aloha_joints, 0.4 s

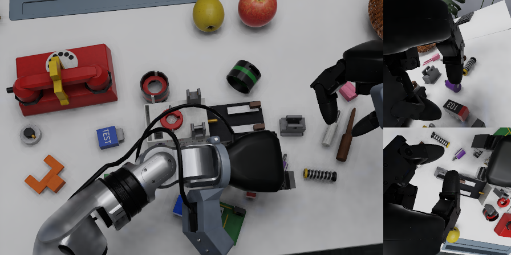R joints -32 -56 11 15 2 -19 65, 255 -190 188, -51 22 -83, 62 76 -18, 25, tips 4 68 127, 3 99 122, -41 42 60. L joints -42 17 -58 18 65 -31 3, 216 -81 48, 14 -9 -99, 22 97 -6, 38, tips 4 -61 120, 0 -113 126, -40 -49 61. Camera 54 30 776, 34 -3 -94, -8 -100 0
[-0.737, 0.304, -1.020, 0.316, 1.131, -0.538, 0.054, 0.40, 0.004, -0.061, 0.120, 0.000, -0.113, 0.126, -0.040, -0.049, 0.061, -0.557, -0.976, 0.188, 0.262, 0.037, -0.335, 1.136, 0.26, 0.004, 0.068, 0.127, 0.003, 0.099, 0.122, -0.041, 0.042, 0.060]

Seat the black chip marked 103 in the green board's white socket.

[-0.787, 0.262, -1.062, 0.395, 1.178, -0.574, 0.091, 0.36, 0.004, -0.061, 0.120, 0.000, -0.113, 0.127, -0.040, -0.049, 0.061, -0.557, -0.977, 0.188, 0.262, 0.037, -0.334, 1.136, 0.33, 0.004, 0.068, 0.127, 0.003, 0.098, 0.122, -0.041, 0.042, 0.060]
